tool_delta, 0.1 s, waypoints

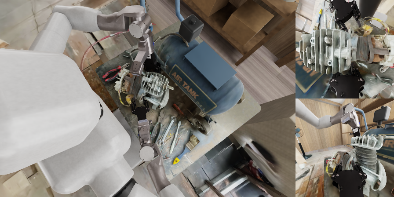R -45 745 201, -17 -1 99, 98 6 17, 37. L 28 734 338, 18 92 -36, -91 30 30, 38. Camera 896, 0 96 27, 100 0 0

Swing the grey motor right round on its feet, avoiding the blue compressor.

R506490502502501500499 L503490498499500503498
